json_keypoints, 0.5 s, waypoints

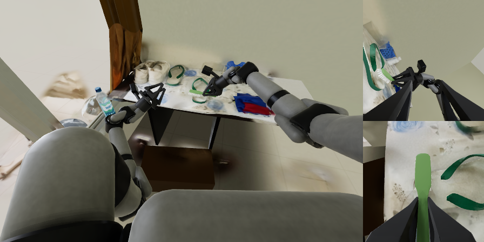R 673 -51 57, 21 63 -74, 95 -31 1, 14. L 594 157 140, 61 -69 38, -47 7 88, 41. Base. Camera 64 61 482, 69 1 -72, 2 -100 0
{"right": {"points": [647.9, -126.5, 146.5, 657.3, -45.2, 57.0, 689.6, -55.8, 57.2]}, "left": {"points": [520.8, 240.0, 94.1, 579.9, 159.4, 167.2, 608.9, 155.1, 113.1]}, "base": [0.0, 0.0, 0.000]}

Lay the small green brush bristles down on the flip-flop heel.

{"right": {"points": [651.9, -124.2, 136.1, 669.6, -45.7, 46.5, 688.5, -52.3, 46.7]}, "left": {"points": [520.6, 240.0, 94.1, 579.6, 159.5, 167.6, 609.1, 155.1, 112.7]}, "base": [-0.1, -0.1, 0.000]}
